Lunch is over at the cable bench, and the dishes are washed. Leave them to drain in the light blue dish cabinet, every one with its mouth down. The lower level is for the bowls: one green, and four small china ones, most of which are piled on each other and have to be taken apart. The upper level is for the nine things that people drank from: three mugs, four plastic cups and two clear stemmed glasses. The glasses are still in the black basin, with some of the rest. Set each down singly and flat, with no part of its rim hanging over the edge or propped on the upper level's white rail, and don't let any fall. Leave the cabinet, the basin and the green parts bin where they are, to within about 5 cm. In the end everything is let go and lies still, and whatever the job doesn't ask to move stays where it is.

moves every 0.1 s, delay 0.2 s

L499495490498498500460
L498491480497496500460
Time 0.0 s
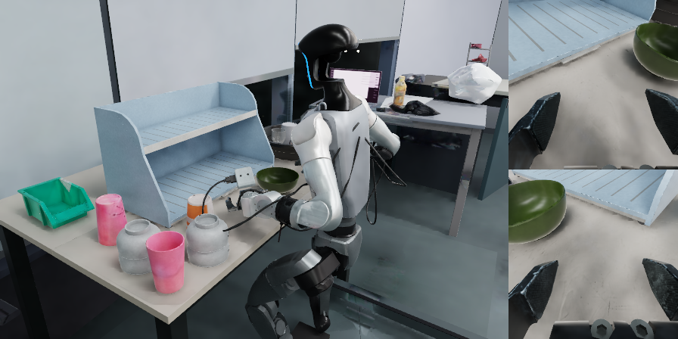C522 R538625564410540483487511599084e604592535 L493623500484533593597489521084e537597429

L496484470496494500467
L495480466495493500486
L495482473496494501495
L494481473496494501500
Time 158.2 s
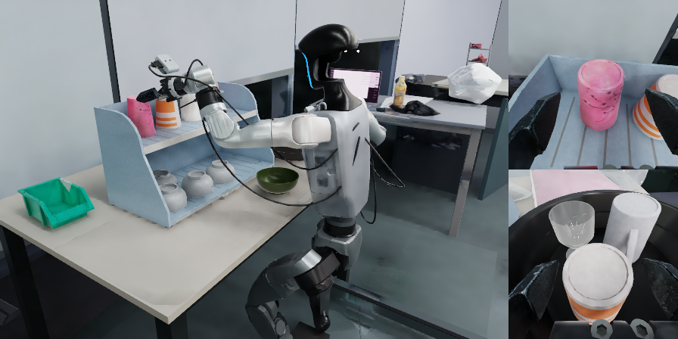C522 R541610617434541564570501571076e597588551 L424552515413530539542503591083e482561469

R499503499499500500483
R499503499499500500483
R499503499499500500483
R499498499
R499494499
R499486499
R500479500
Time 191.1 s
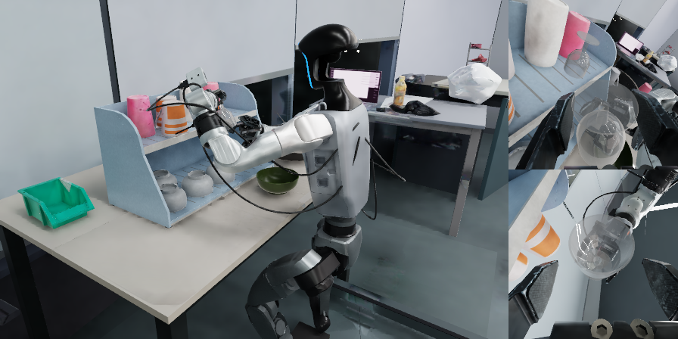C522 R481570524437457436577465448083e552577566 L471555523508515599591459499054e485570450

R510505509483501492500 L469490477495481509490
R505501505481502491500 L467491476495480509490
R503501504480502490500 L466492476495479509490
R502502503480502490500 L464494477494478509490
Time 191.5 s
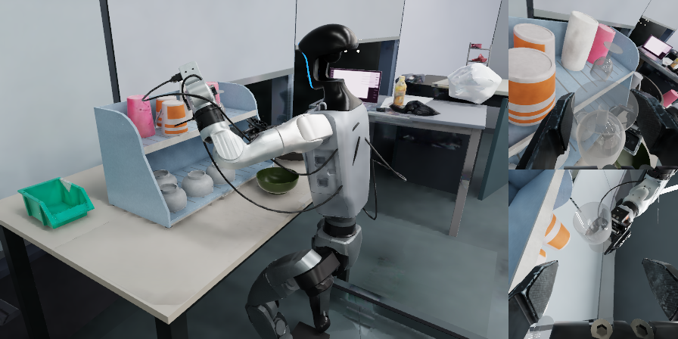C522 R485573528432453444573451453083e557579567 L462552517487520597593468519054e486566446

R501503503480502490500 L463495478494477510490
R501503502480502490500 L461498480495477510490
R501503501480502490500 L460501481495477510490
R501504501480501489500 L458504484495477510490
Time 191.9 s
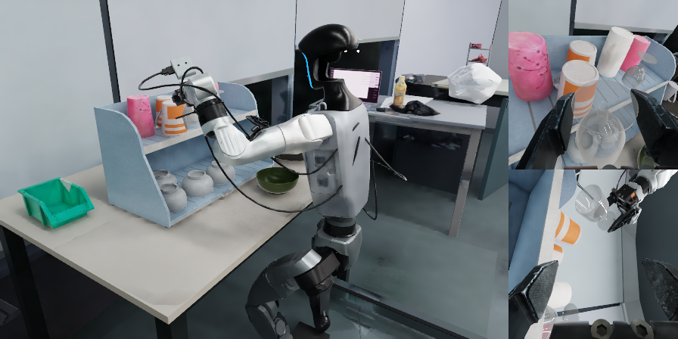C522 R486574530424450458564432464083e560581566 L451550509462523589588480543054e487563443

R501504501480501489500 L456507486495476510490
R501504500481501490500e508511495 L456509492495477509490
R501504499483500491500e507511494 L459510495496480508490
R501502498486500494500 L465508497496483507490
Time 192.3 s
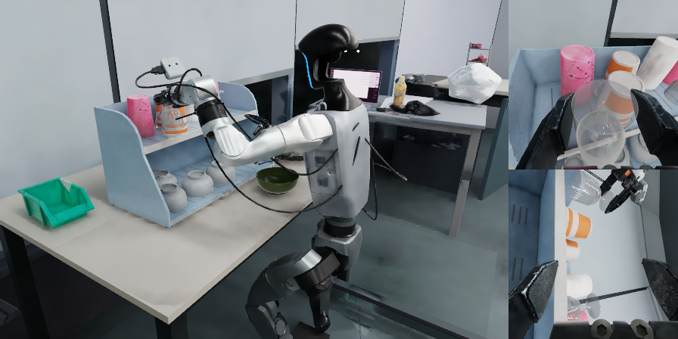C522 R486576532416453472553418480083e562584565 L438550505438522575576491565054e487564444

R501501497488499494500 L471508496497486506490
R501502497488499494500 L478508497498489505490
R501503498489499494500 L482508496498491505490
R501503498491500495500 L485507497498492504490
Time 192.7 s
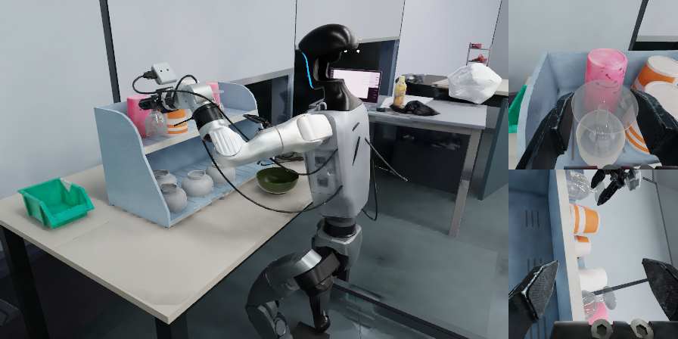C522 R485577532412457480545411494083e563587564 L427554505425520563564498576054e485566448

R502502497494499497500 L488505497498494503490
R502502497493499497500 L492506497499496502490
R502503497492499496500 L496506496499497502490
R502504497490499495500 L498507497499498502490
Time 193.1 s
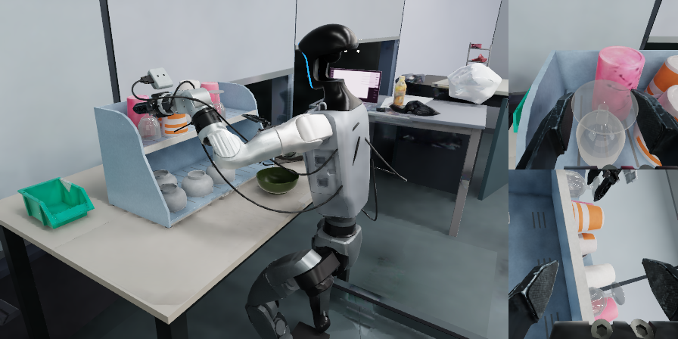C522 R485578533410460485540409502083e564588563 L423557505421519558559500581054e485568450

R502503497490499495500 L499505498499498502490
R502503497492499496500 L498502498500498503490
R502501497495499498500 L498501497
R502501496497499499500 L498501497
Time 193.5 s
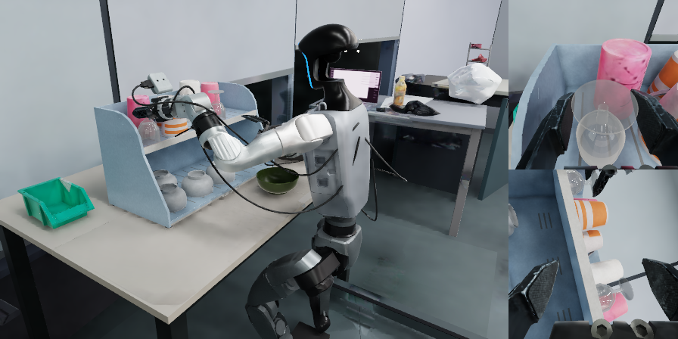C522 R485579533408463488536407510083e565588562 L423559505420519558559500581054e486570449

R502501496 L498502497
R502501496 L498502497
R502501496 L498502497
R502501497 L499502498
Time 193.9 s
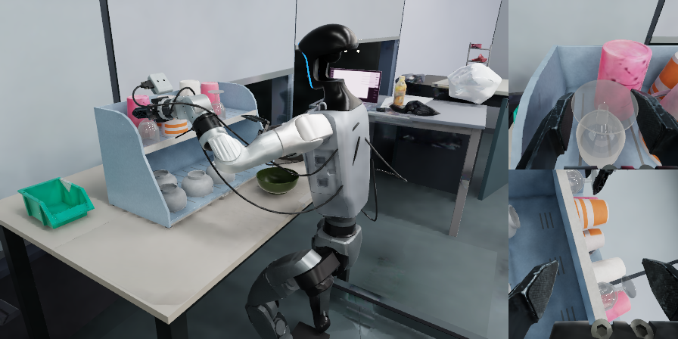C522 R485579533407464490535407513083e565589562 L422559505420517557558501581054e486570449

R501501497 L499502498
R501501498 L499502499
hold
hold
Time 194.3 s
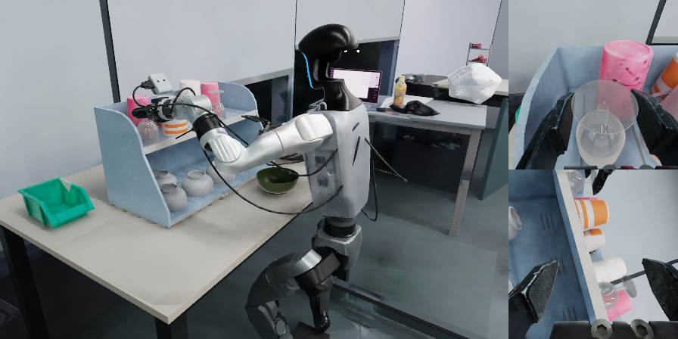C522 R485580532407464490534407514083e565589562 L422559504419517557558502582054e486571449

hold
hold
L500501500499500499524
L500501500499500499524
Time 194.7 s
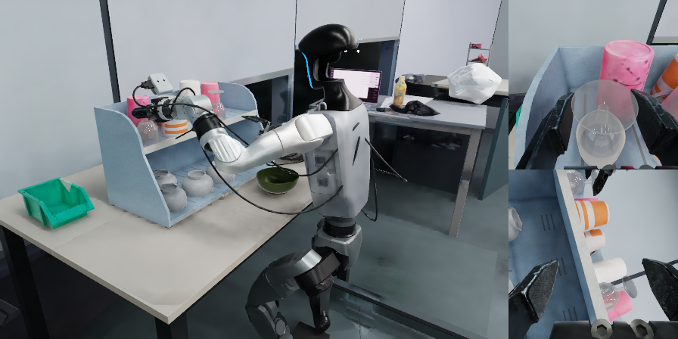C522 R486580532407464489534407514083e565589562 L422559504419517556557502582054e486571449

L501499501500500500517
L501495501
L501495502
L501497502
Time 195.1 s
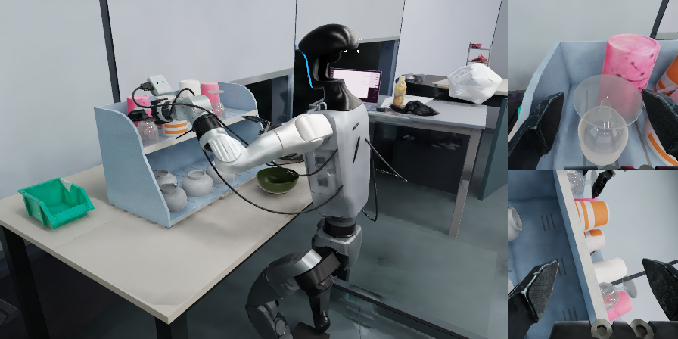C522 R486580532407464489534407514083e565589562 L422561504419519555557502582076e486571449

L501498501
R503502509493502498500 L508494495
R507505517486504496500 L515491490
R509506523481506494500 L524487483
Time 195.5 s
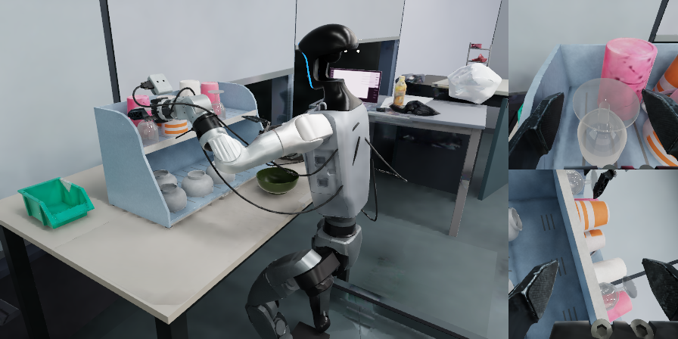C522 R486580532407464490534407514083e566589562 L422559504419517556557502582076e486570449

R509504524480506495500 L529484480
R506501516486504497500 L522488486
R507502517485504497500 L525499496496508498460
R509504520482505496500 L530509502491513497460
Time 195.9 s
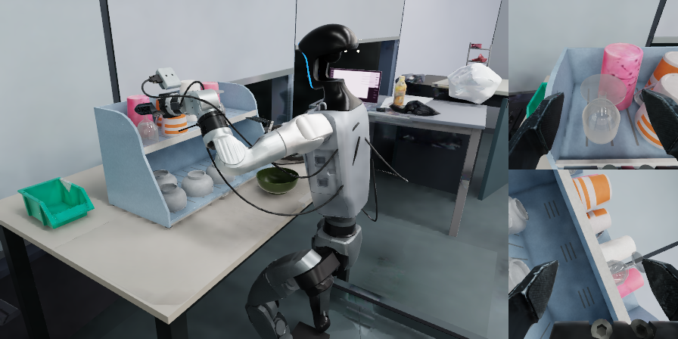C522 R489583539405470503529409530083e571590561 L430554499418517555557503582076e488569444

R512507525479505495500 L534516506488517496475
R512506525478505496500 L535519511487519496494
R513506525478505496500e523497495 L532522512487518495500
R513506525477504497500e523497494 L531524513486518495500
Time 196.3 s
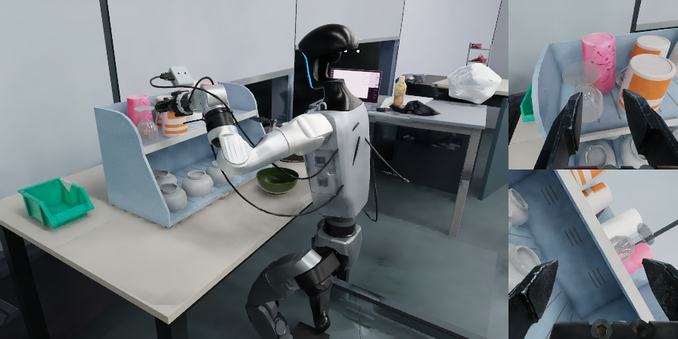C522 R494586548403480516526417549083e578589561 L442557500430526567571510570037e490567440

R515506525478504497500 L530527514486518495500
R516506524478503498500 L529528515486519495500
R517506523477503498500 L527529515486518496500
R518505523477503498500 L524529515485517496500
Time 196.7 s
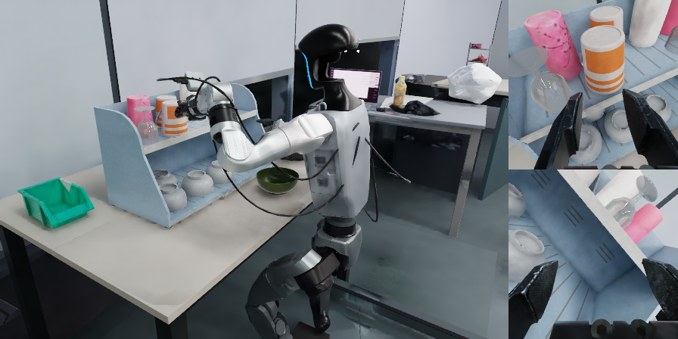C522 R499590556404491526525431568083e587586559 L454564507451539578587515548037e490565439

R520506523477504498500 L524530516485517496500e496492507
R522507523477504498500 L524532517485517496500e495493509
R523506522477503499500 L525533517486517496500
R524504522477503499500 L525531519486517496500
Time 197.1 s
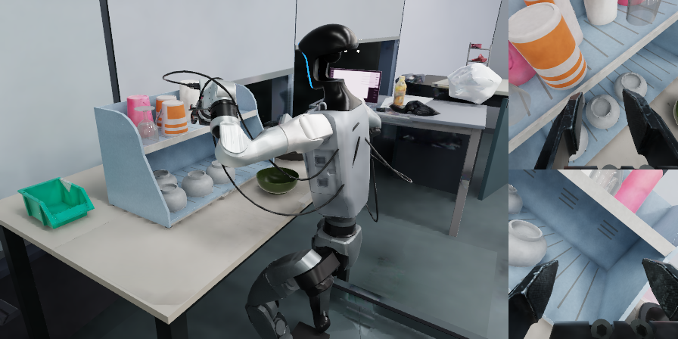C522 R506593563405501531525447581083e595581557 L463571512468551580595518526037e488563442

R515499515485503501500 L514521511491510497500
R516498515485503501500 L513522509490509497500
R522502516482503500500 L517524512489512497500
R518503514486503500500 L512519510491509498500
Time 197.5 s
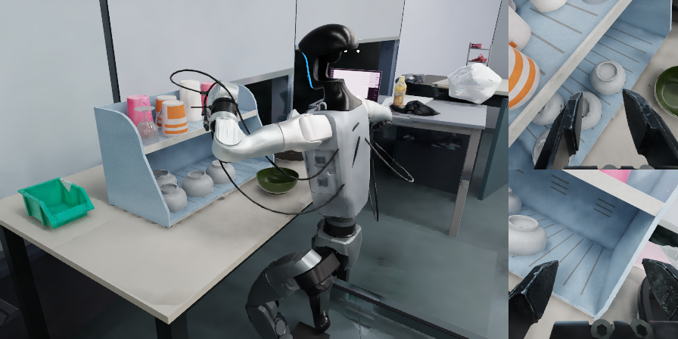C522 R514595568406512532527468591083e602573555 L472579519487563576599517503037e486562448

R518498514486503502500 L512521510490509498500
R524501514483503501500 L516523513489512497500e495494520
R521502513486504500500 L513517511491509498500e497493515
R508496510494503502500 L512519511491509498500
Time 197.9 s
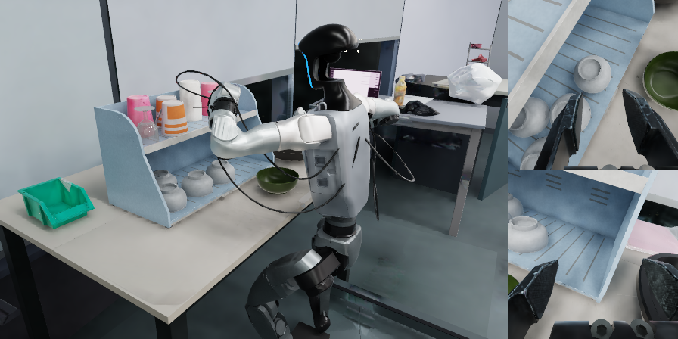C522 R521598571407520531528483595083e606569552 L479585524500571571598514487037e484562453

R501496506 L519523515489513496500
R502500505 L513517512492510498500
R502501504 L511518511491509499500
R502501504 L516520514490512498500
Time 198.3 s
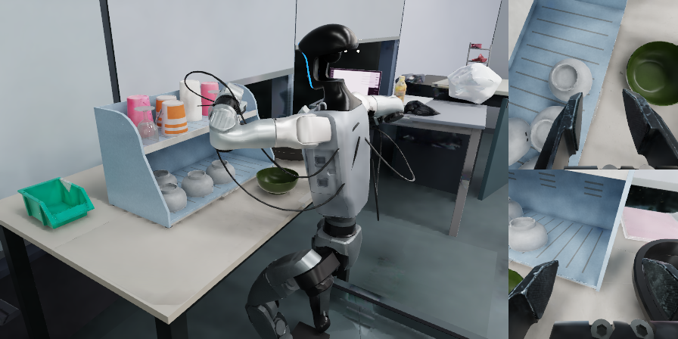C522 R524597573408522531530491595083e608566550 L487592529514579560594508467037e482560462

R502501503 L512515513493509499500
R501500502 L511517511492509499500
L517519514490512498500
L513515513492510499500
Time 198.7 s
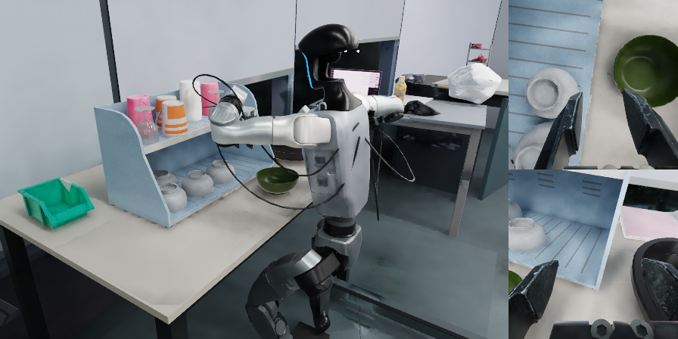C522 R524597573408522532531491595083e608566550 L492597533523583551589503455037e482559469

L509515511493508500500
L511514511493508500500
L514514513493510500500
L505509508495505500500
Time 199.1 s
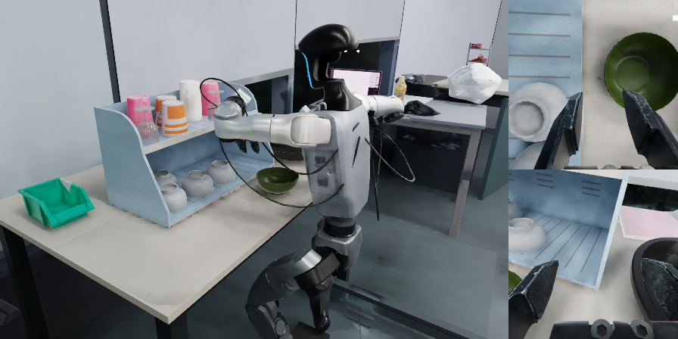C522 R524597574408522532531492595083e608566550 L499602537532587538582496443037e484559478

L502509506497503500500
L502509506497503500500
L504508507497503500500
L502507506498502501500
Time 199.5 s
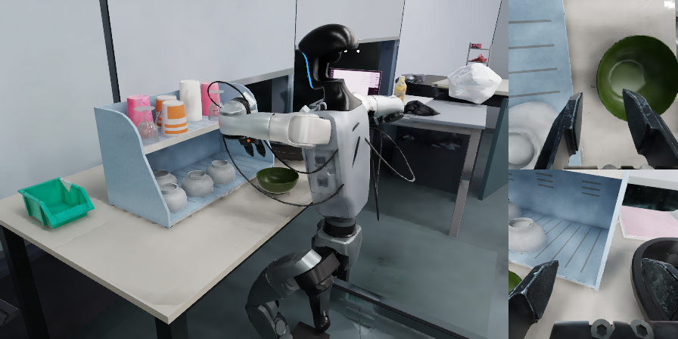C522 R525597574408522532531492595083e608566550 L504606540537588529575490435037e486559485

L501506505499501501500
L501505505499502500500
L502506504498502500500
L502506504498502500500
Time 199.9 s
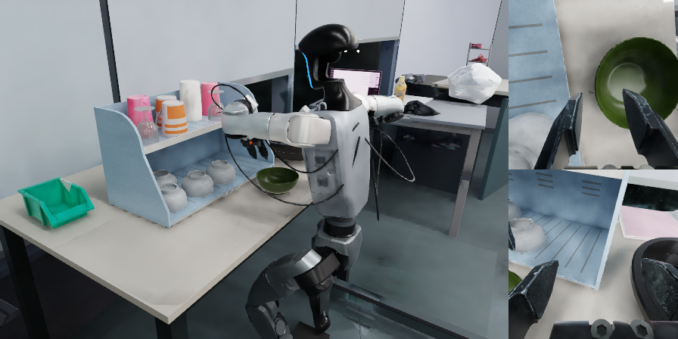C522 R525597574408522532531492595083e608566550 L506609542538589525573489432037e488560488

L500504504
L498501503
L497500502
L498500501
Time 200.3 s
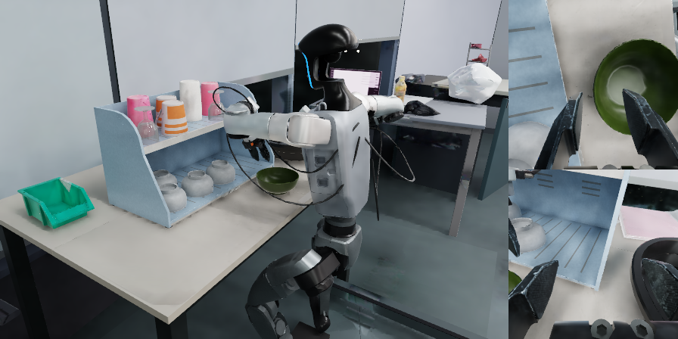C522 R525597574408522532531492595083e608566550 L507610543539589523571487431037e489561490

L498500501
L498499502
L497500501
L498500501
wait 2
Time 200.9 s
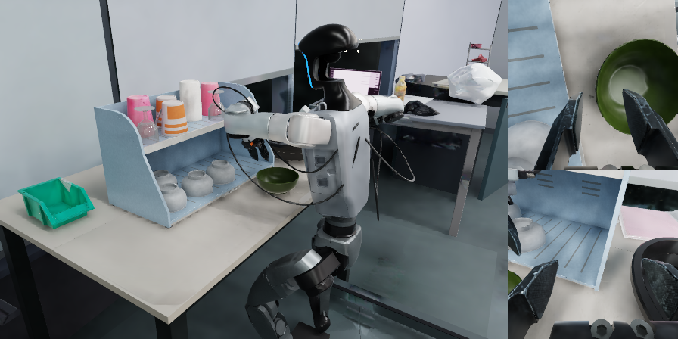C522 R525597574408522532531492595083e608566550 L506610543538589523571487431037e489561490

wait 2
L500509500
L499519500
L501526501
L502528502
L503523502
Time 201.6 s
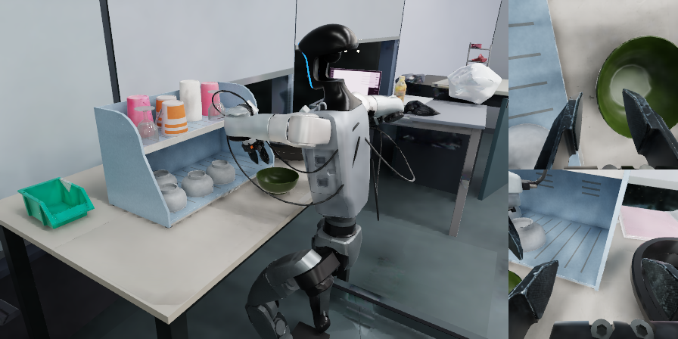C522 R525597574408522532531492595083e608566550 L506614543539589523571487431037e489563490

L502518502
L502513501
L502511501
L501507500500500500463
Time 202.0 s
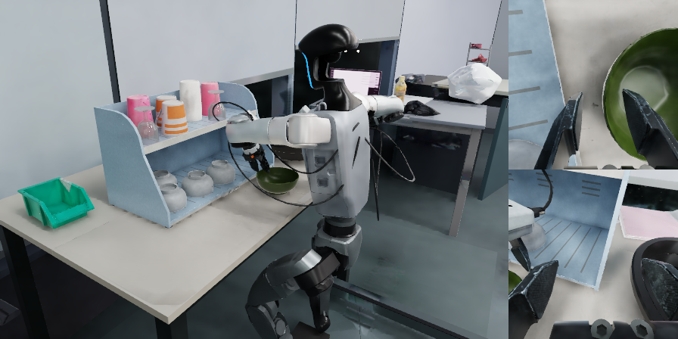C522 R525597574408522532531492595083e608566550 L507622544538589523572487432037e490568491

L501504500500500500463
L501502499500500500479
L501502499
L502502498
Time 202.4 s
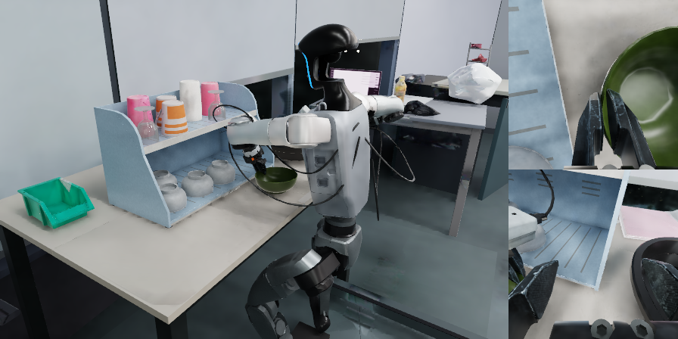C522 R525597574408522532531492595083e608566550 L507623544538590524572488432004e491569491

L502502498
L502497498
L501493499
L501485499
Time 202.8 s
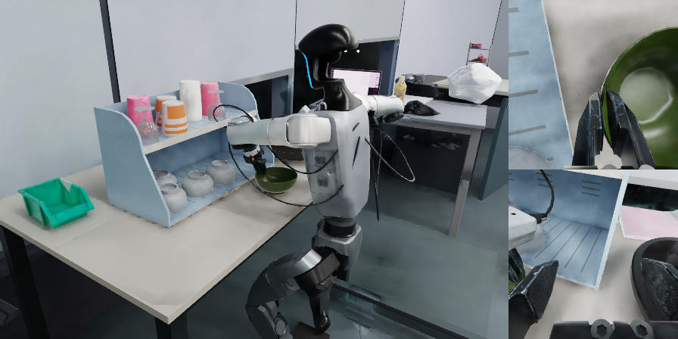C522 R525597574408522532531492595083e608566550 L507623544537590524572488431004e491569491

L501478501
L502472501
L502470501
L502479501
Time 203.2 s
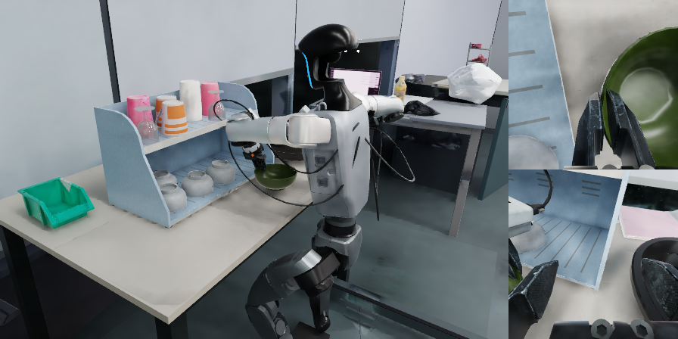C522 R525597574408522532531492595083e608566550 L507619544536590523572489432004e490566491

L503489500
L502495500
L502496501
L501496501
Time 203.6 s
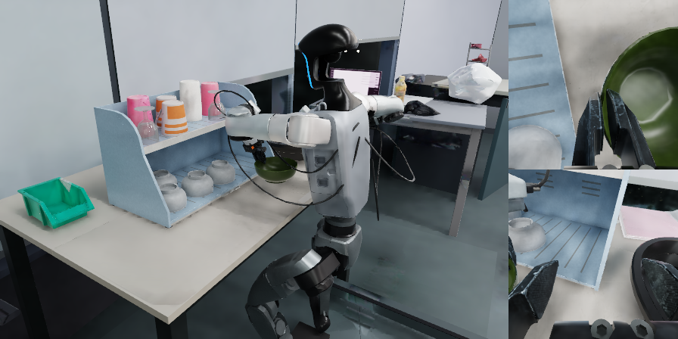C522 R525597574408522532531492595083e608566550 L507614544537590523572488432004e490563491

L501496501
L501497501
L501498501
hold
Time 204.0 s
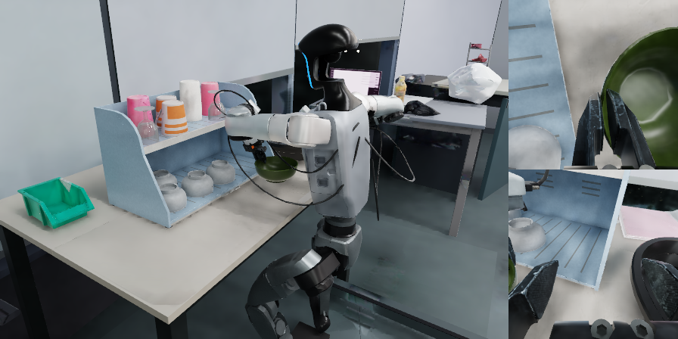C522 R525597574408522532531492595083e608566550 L507613544537590523572488432004e490563491

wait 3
R499501501493497502500 L500496501507503502497
R497503501485494503500 L501491503514506505497
R497502502480493504500 L503489504519508506497
R497501502478492505500 L505489505520509507497
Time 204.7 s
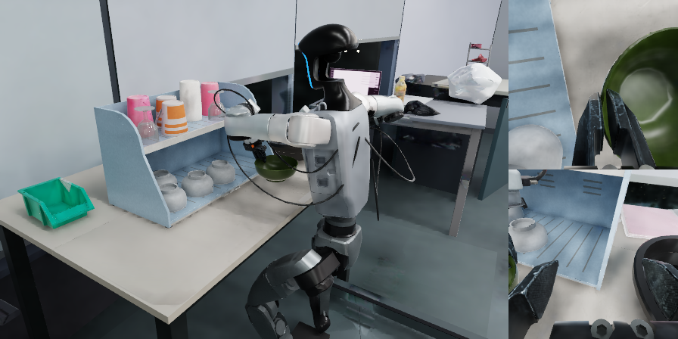C522 R524598573407523529529497596083e608566551 L507612544536589527571492430004e489563489

R498500501478492505500 L505488505521509507497
R498501501478493505500 L504487505522509508497
R500501500478493504500 L505487504522509508497
R500501499478492504500 L505487504522509508497
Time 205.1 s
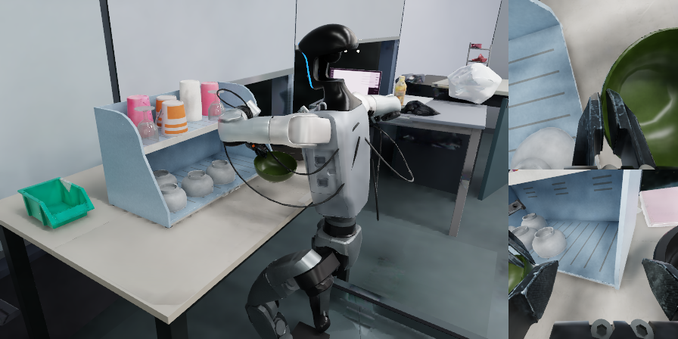C522 R523598573404524513519523596083e606566553 L507608545533584543564514425004e485564482

R502503497478492504500 L506486504523509507497
R502502496478492504500 L506486504523509507497
R503503493477492504500 L506486503523509508497
R504503492477491504500 L506486503523508508497
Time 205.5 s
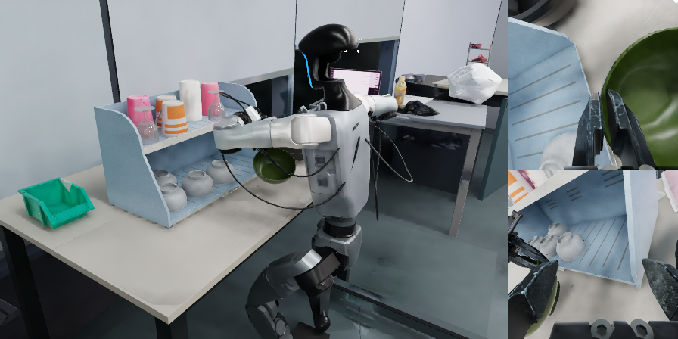C522 R523598571402521497507548588083e604566555 L508604545531574560555538426004e483566474

R504503491477492504500 L507487502523508508497
R504504490478492503500e496515501 L507488501522508508497
R503503490478492503500e496518500 L507489499522509508497
R503502491477492503500 L508490498522509508497
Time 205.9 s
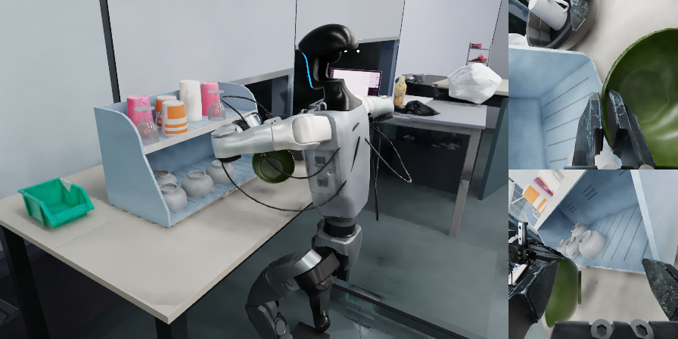C522 R524599567403512480494572570083e602569557 L509599546530557577543564436004e483570466

R502501493477492502500 L509491497522509508497
R501500494476493502500 L509492497522508508497
R497500493480495501500e492518500 L509493496522508508497e506516486
R493500491483496501500e494522497 L508494495522508508497e506516488
